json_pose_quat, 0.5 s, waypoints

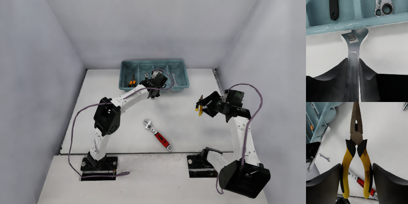R 275 -290 184, 69 26 -67, -43 -60 -67, 57. L 421 -10 118, 69 -1 -72, -10 -99 -9, 21. Camera -109 9 852, 53 -2 -85, -2 -100 1
{"right": {"position": [0.275, -0.290, 0.184], "rotation": [0.276, -0.844, 0.352, -0.296], "gripper": 0.057}, "left": {"position": [0.421, -0.010, 0.118], "rotation": [0.021, -0.926, 0.065, -0.371], "gripper": 0.021}}

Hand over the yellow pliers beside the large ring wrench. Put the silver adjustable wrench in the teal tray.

{"right": {"position": [0.281, -0.286, 0.188], "rotation": [0.293, -0.838, 0.348, -0.301], "gripper": 0.016}, "left": {"position": [0.422, -0.010, 0.120], "rotation": [0.020, -0.926, 0.064, -0.372], "gripper": 0.000}}
